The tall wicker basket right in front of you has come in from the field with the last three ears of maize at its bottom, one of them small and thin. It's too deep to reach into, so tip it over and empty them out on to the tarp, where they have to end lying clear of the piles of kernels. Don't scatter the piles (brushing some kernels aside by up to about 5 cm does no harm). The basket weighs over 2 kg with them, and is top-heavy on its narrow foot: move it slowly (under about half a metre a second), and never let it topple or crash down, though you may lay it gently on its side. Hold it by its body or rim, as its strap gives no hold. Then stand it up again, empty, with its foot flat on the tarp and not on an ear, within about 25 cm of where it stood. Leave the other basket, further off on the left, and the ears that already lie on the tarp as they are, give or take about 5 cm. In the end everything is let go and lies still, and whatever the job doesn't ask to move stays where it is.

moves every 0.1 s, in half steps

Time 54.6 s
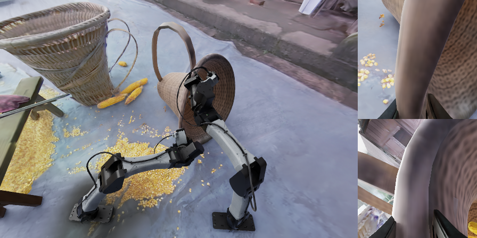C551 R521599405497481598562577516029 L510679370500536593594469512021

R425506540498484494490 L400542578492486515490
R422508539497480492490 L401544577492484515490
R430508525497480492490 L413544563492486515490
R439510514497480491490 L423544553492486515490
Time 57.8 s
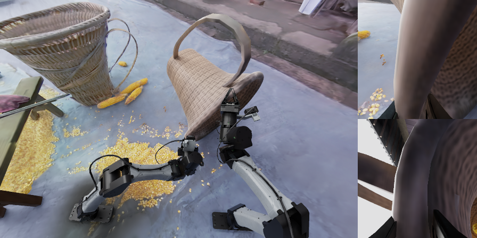C551 R557595367515451586533584543028 L516674363500509600600500500021

R561512448501516510490 L510538509498506520490
R556512452501516508490 L510538509498506520490
R554514452503516508490 L510540509498506520490
R552514453503514508490 L510540511498506520490
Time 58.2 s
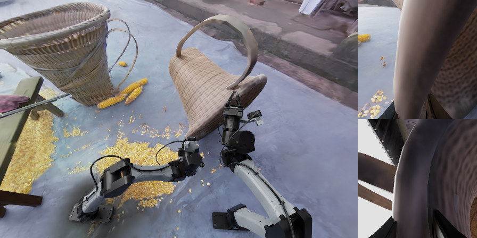C551 R559596364517449585532584544028 L517674362500507600600503500021

R551514456501514508490 L510540511498506518490
R546512461500514506490 L508540512498506518490
R544514462500514506490 L508540512498506518490
R545514459500514506490 L508542510498506518490
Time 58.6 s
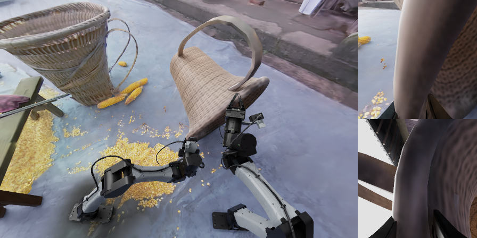C551 R561597362518449584531584545028 L518674362500506600600504500021

R544514462499514504490 L508542510498506518490
R541512465499514504490 L506542513497506516490
R538512468499514504490 L506540513497504516490
R539512470499514504490 L506540513496504514490
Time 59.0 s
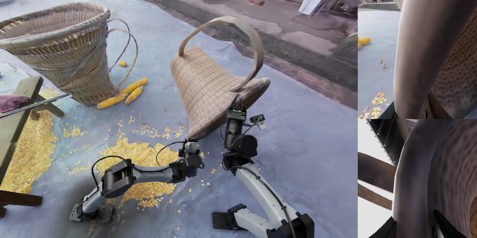C551 R562597361519448583530584545028 L518674362500505600600505499021

R537512471499512504490 L506540513496504514490
R537510471497512503490 L506540513496504514490
R537510471497512503490 L506540513496504514490
R537510471499512504490 L506540513496504514490
R537510471499512504490 L504540513496504514490
R541514465499512504490 L508540510497504516490
R547518459500512506490 L511542509498504518490
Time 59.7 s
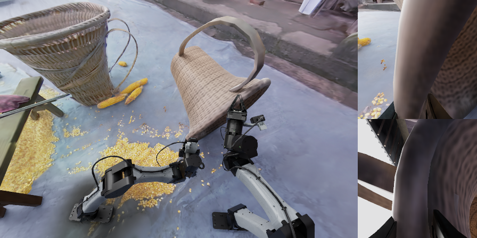C551 R562597360519448583530584545028 L518674361500505600600505499021

R562528441503512509490 L519542500501504521490
R575536428506512513490 L526544496504504526490
R588546422508512516490 L534546489508504529490
R594552422508512518490 L538546487508504531490
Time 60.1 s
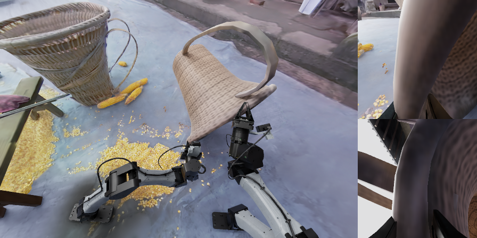C551 R569601352520445581527583550028 L521675358499499600599510501021

R577544440506514517490 L530544496503504528490
R579548446504514518490 L533546497503504528490
R585554446503514520490 L538548494506504530490
R575552452501512516490 L536550494505504528490
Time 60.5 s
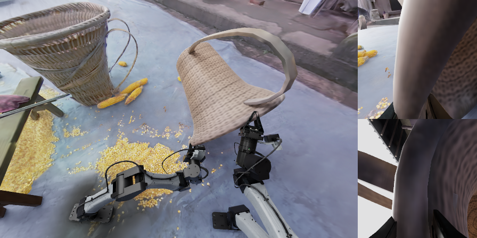C551 R577604345523442578522581554028 L524675355497495600599516503021

R577558453499512517490 L539552495504504530490
R581560458498514518490 L540552495504504530490
R579562459498514518490 L540554493506504530490
R573562465495514516490 L539556495506506530490
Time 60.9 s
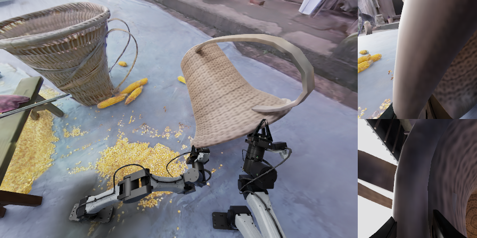C551 R585608340526441576517581557028 L527675352495492600598520506021

R566560470495514516490 L537558496506506530490
R559558474494514515490 L534558499505506528490
R554556480494514515490 L532560500504506526490
R549554483492514513490 L530560501504508526490
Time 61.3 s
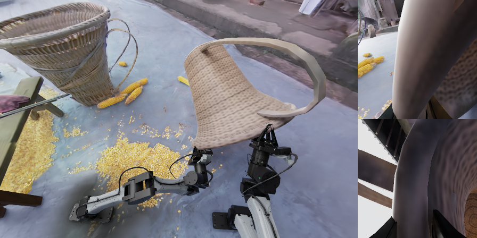C551 R589611336528441576514580558027 L530675351494491599597524508021

R546552485491514511490 L530560501504508524490
R540550489491514511490 L526562502503508522490
R540550489491514511490 L526564502503508522490
R540550489491514511490 L527564499505508521490
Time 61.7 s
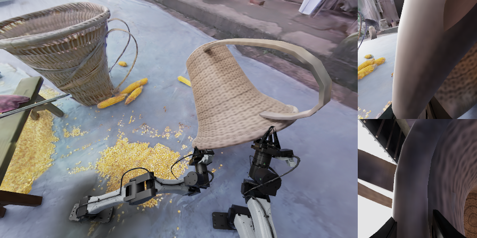C551 R592612335529441575512580558027 L530674351493490599596526509021

R540552489493514511490 L527566499505508521490
R539550489492514509490 L527566499505508521490
R535546490492514509490 L525564500503508522490
R530540490492514509490 L522566503503508520490
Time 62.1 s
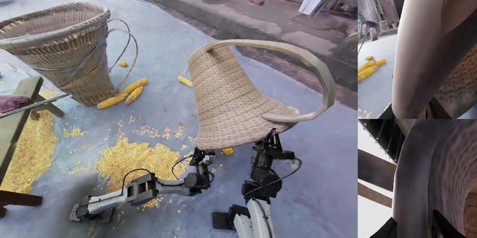C551 R593613334530441575511580559027 L531674350493489599596527509021

R527538491492514507490 L522566501504508518490
R527538491492514507490 L522566501504508518490
R527540493492514507490 L522566501502508518490
R525538498491514505490 L520564504502508518490
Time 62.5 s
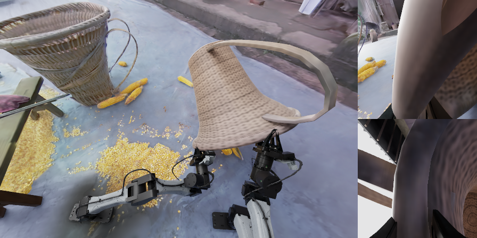C551 R594614333531441575511580559027 L531674350494489599596528509021

R521534499491512505490 L518562502503506514490
R520532497493512504490 L518562502503506514490
R520532496493512504490 L518562502503506514490
R520532496492514503490 L518562502501506515490
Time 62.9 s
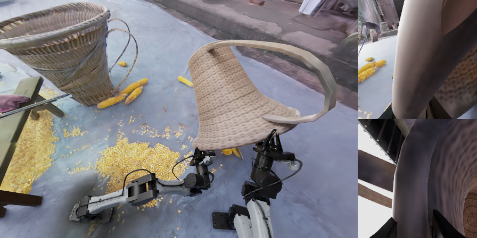C551 R594614333531441575510580559027 L531674350494489599596528509021

R520532497492514503490 L518562502501506515490
R520532497491512503490 L518562502503506514490
R518532498491512503490 L518560502503506514490
R513526502490512501490 L515560506500508513490
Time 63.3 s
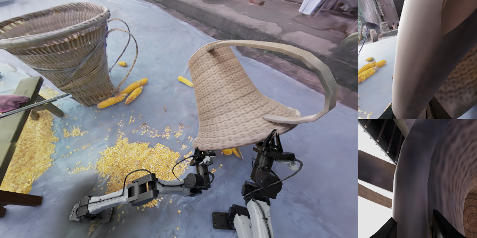C551 R594614333531441575510580559027 L532674350494489599596528509021

R507520508489514499490 L511560509499508511490
R489504523485514494490 L504560513498510507490
R475486538482514489490 L498558520494510502490
R462474551480512484490 L495556523493510498490
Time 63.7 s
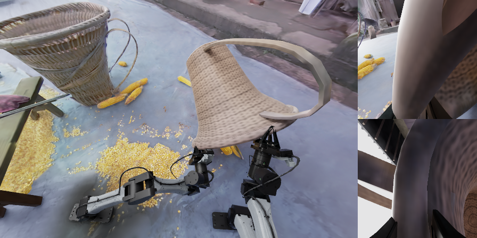C551 R590611337530442576513581557027 L530674351493492599597525508021

R461472553480512484490 L493556523493512498490
R466474549480512485490 L497556522496514499490
R468472551483512487490 L499554523494518500490
R468470551484512489490 L500554525492518501490
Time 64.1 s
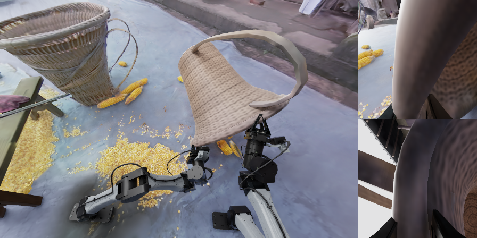C551 R580605345522445581519584551027 L526674354492496600598518508021

R474472547486512490490 L502552525491520499490
R474470549487512492490 L502554525489520497490
R474468549487512492490 L504554526486520496490
R479470545489510493490 L506554525484520497490
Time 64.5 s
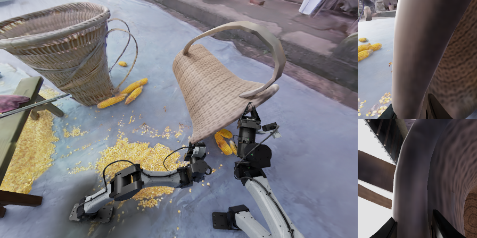C551 R571600355516450585525585546027 L523674357492501600599512508021

R482470546490510495490 L506558523482518496490
R476476554487508494490 L508560523479518494490
R484478547490508495490 L510562522479518494490
R480480549490508495490 L509566520478516492490
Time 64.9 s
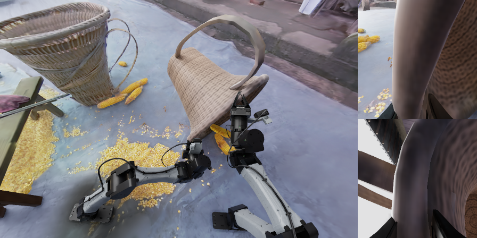C551 R564596364511454588530586541027 L521673360492506599599507508021

R480480553487508494490 L507568521474514492490
R486482547488508496490 L509570520475514494490
R485484549488508496490 L506572519474512492490
R482486553487508494490 L504576520472510491490
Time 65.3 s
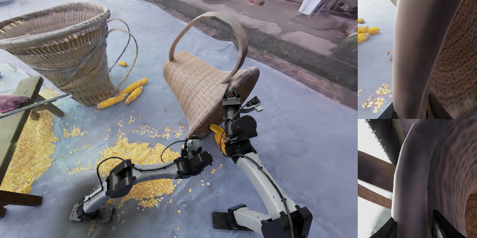C551 R555594374505461592535587535027 L518673362491513599600500510021

R488488546490510495490 L506576519472510492490
R486490547490510495490 L502578518472508491490
R484492552487510494490 L500580519472506491490
R489492548488510496490 L500580519472504492490
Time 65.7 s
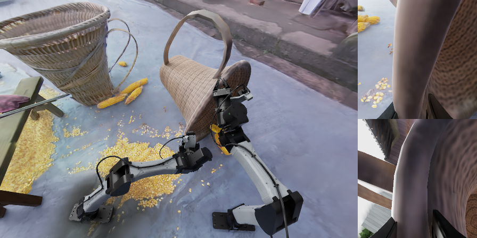C551 R546593383500467594540586530027 L515673365490520597599494512021

R487496551488512496490 L498582520472502492490
R484498554485512494490 L492584522472500491490
R489498550488514496490 L492584522474500492490
R489500550488514496490 L489586523474500492490
